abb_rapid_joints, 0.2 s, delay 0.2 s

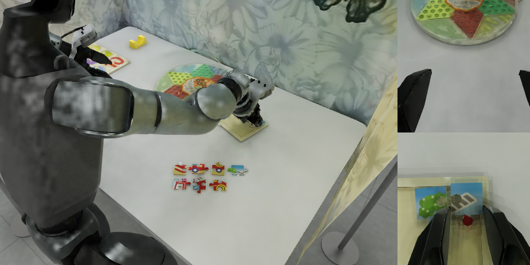R joints -73 -25 30 55 75 44 -31, 421 -171 20, 53 -13 -84, -24 -97 0, 28. L joints -3 39 34 -51 -17 75 -57, 234 187 127, 65 -48 -58, -59 -81 1, 81. Camera -156 -451 579, 55 46 -70, 64 -77 0
T_ROB_R: MoveAbsJ [-72.7,-25.3,30.1,55.3,74.5,44.4,-30.6], vmax, fine, tool0;
T_ROB_R: g_MoveTo 27.9;
T_ROB_L: MoveAbsJ [-2.8,39.3,34.0,-51.2,-17.1,75.0,-56.7], vmax, fine, tool0;
T_ROB_L: g_MoveTo 81.1;

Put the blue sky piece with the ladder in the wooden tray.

T_ROB_R: MoveAbsJ [-73.4,-24.8,30.6,55.1,74.2,44.6,-30.3], vmax, fine, tool0;
T_ROB_R: g_MoveTo 23.3;
T_ROB_L: g_MoveTo 81.7;
